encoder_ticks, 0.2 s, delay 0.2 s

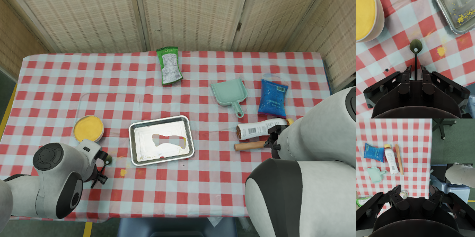R joints 0 -41 0 -153 -1 112 46, 332 -252 317, 0 -2 -100, -100 1 0, 85. L joints 17 8 -11 -165 11 173 -23, 339 272 20, -1 0 -100, -44 -90 0, 25. Camera 235 -37 861, 37 2 -93, 1 -100 -1
2048,1585,2049,309,2036,3326,2572,85,2246,2142,1928,170,2168,4013,1790,25

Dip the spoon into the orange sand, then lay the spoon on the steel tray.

2048,1585,2049,309,2036,3326,2572,85,2239,2142,1936,167,2172,4021,1788,0
